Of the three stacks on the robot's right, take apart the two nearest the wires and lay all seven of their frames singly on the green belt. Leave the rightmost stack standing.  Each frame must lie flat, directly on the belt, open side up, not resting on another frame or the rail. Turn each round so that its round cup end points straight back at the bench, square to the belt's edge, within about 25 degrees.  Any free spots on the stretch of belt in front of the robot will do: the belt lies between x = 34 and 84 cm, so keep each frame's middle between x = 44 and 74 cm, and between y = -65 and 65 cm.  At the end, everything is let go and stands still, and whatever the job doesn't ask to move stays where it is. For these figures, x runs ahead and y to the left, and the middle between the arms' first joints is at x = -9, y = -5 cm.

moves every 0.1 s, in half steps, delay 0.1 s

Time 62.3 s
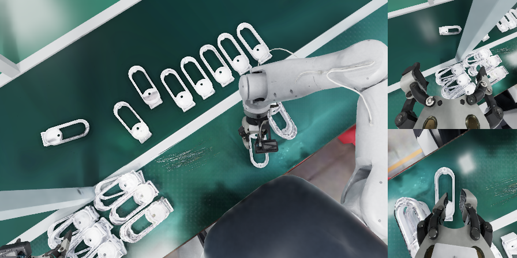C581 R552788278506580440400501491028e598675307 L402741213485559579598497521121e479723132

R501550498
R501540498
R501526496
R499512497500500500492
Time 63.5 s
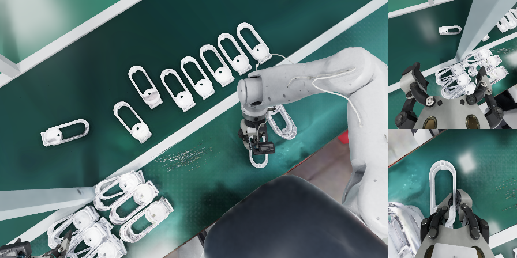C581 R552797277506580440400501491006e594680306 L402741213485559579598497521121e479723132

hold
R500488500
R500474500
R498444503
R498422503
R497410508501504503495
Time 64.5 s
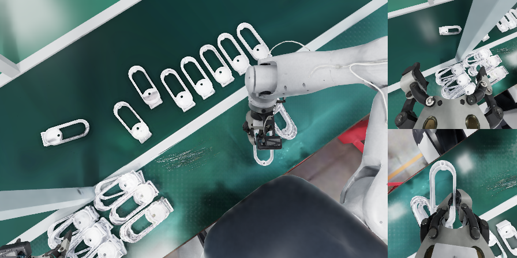C581 R552774280500580440400501502006e608667306 L402741213485559579598497521121e479723132

R530490622502582501495
R539502645503596499495
R543502650501602498495
R544500653500602500495
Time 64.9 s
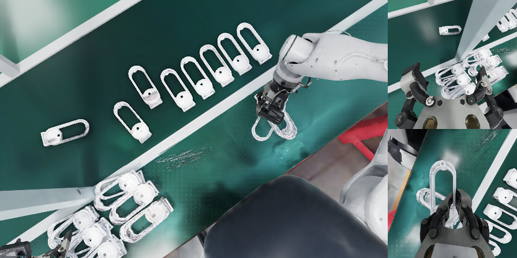C581 R557772305466580450418501557006e623666300 L402741213485559579598497521121e479723132

R546502649500602500495
R546504649501600498495
R547506648501600498495
R547516648500600500495
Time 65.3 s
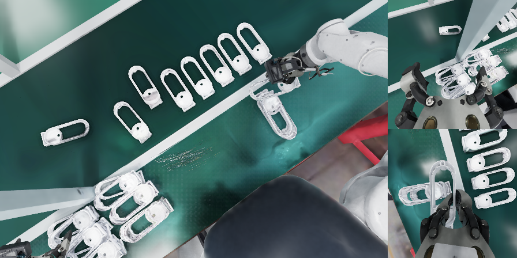C581 R565772336441580486478501597006e634669294 L402741213485559579598497521121e479723132

R549526644500598500495
R548540642499598497495
R543548638499596497495
R541556632499592497495e443548529
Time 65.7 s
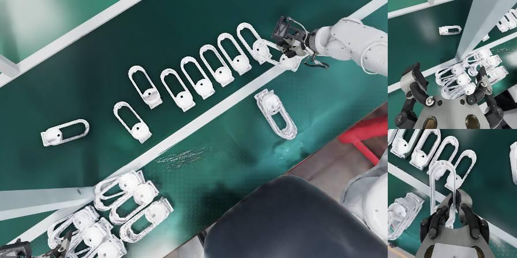C581 R574777367446579530550501587006e631672295 L402741213485559579598497521121e479723132

R537560627499588497495e425566530
R525556600498572499495
R516550578498556499495
R507534548500532500495
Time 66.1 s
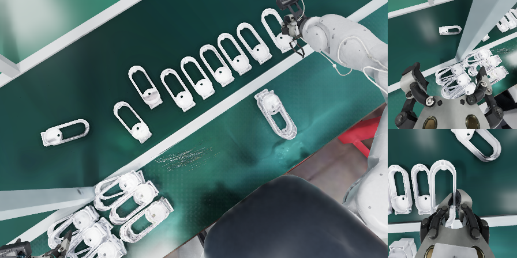C581 R583787391472580554590501544005e619682301 L402741213485559579598497521121e479723132

R501522524501516498495
R502512508499506497495
R499504504
R499500502
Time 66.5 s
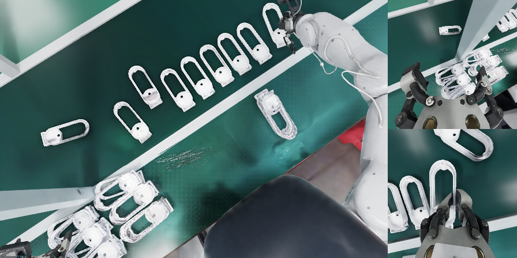C581 R584791396479580556594500534005e611687302 L402741213485559579598497521121e479723132

hold
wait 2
R498512499
R498524499
R498534499
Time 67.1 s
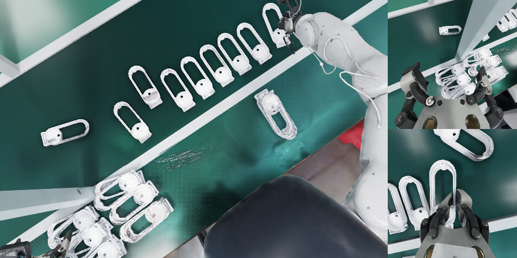C581 R583792396479580556594500534006e610689302 L402741213485559579598497521121e479723132

R500538500
R500530500
R500522500
R500510500502500501514
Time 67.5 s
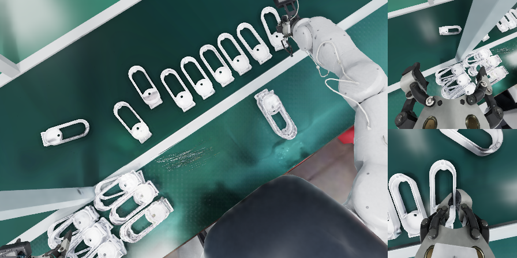C581 R583798396479580556594500534006e605694300 L402741213485559579598497521121e479723132

R501506498500500500513
R500502500500500500510
hold
hold
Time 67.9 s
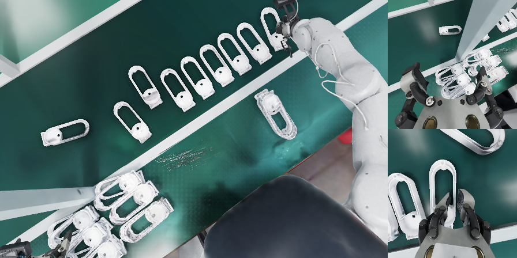C581 R583799396479580557594500534017e604696300 L402741213485559579598497521121e479723132

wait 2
R502486501
R500474500
R497442493500494500500
R492418483500490500500
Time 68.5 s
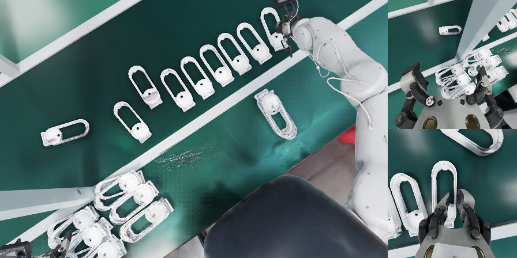C581 R583796395479580556594500535017e608691301 L402741213485559579598497521121e479723132

R484400463497478501523
R475398443496468499523
R479396448497474501537
R483396460499480502525e577460462
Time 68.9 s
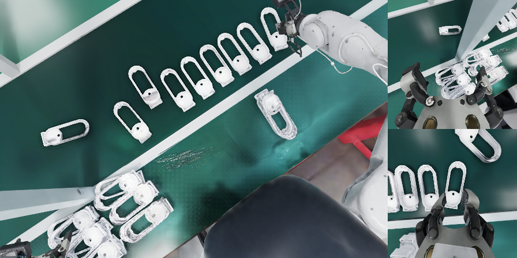C581 R579779386471582550586500550042e623676299 L402741213485559579598497521121e479723132

R490398482499490502538e562476464
R497398498501498503526
R498418506502500504538
R498438506503502502525
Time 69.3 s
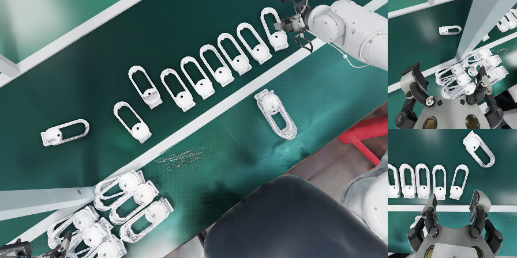C581 R577761382468583546583501556086e634670294 L402741213485559579598497521121e479723132

R501470503502502501528
R499486502500500500516
R501496498500500500510
hold
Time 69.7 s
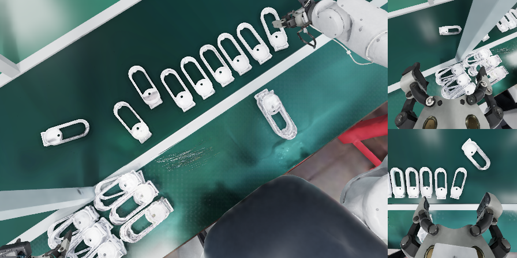C581 R577755382468582547583501556118e637669292 L402741213485559579598497521121e479723132

hold
hold
hold
hold
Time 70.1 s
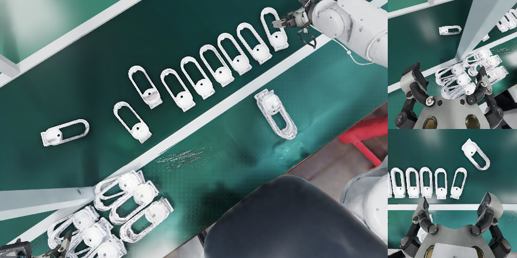C581 R577755382468582547583501556120e637669292 L402741213485559579598497521121e479723132

hold
hold
hold
hold
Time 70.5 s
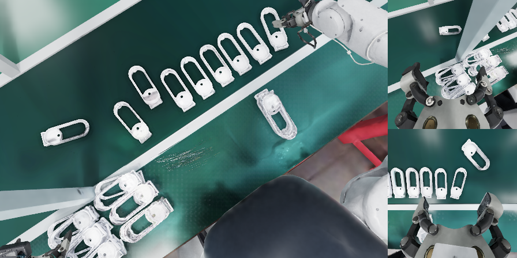C581 R577755382468582547583501556120e637669292 L402741213485559579598497521121e479723132

hold
hold
hold
hold
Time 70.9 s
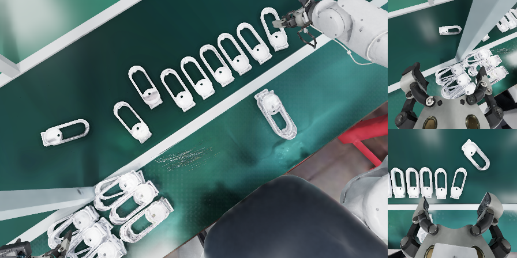C581 R577755382468582547583501556120e637669292 L402741213485559579598497521121e479723132

hold
hold
hold
hold
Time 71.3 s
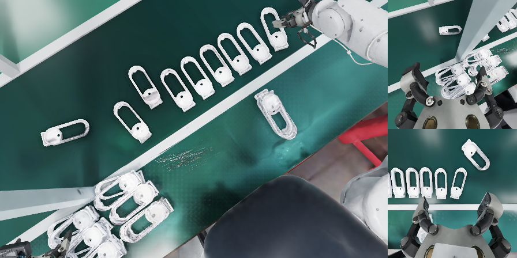C581 R577755382468582547583501556120e637669292 L402741213485559579598497521121e479723132

done
